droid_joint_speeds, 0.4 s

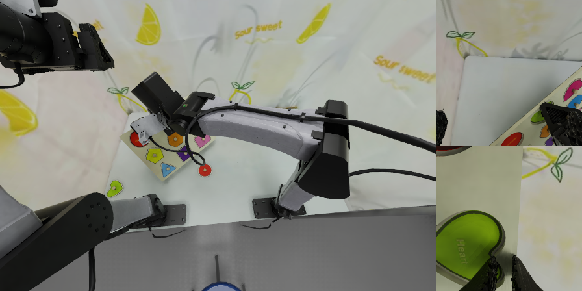R joints 60 103 88 -25 18 -78, 301 191 224, 63 48 -61, 46 40 79, 14. L joints 16 79 123 -90 12 9, 271 277 419, 70 0 -71, 3 -100 2, 94. Camera -32 30 586, 49 -6 -87, -7 -100 3

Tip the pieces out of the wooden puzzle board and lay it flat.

[-0.18, 0.07, -0.44, 0.88, -1.13, -0.24, 1.00, 0.00, 0.00, 0.00, 0.00, 0.00, 0.00, 0.00]
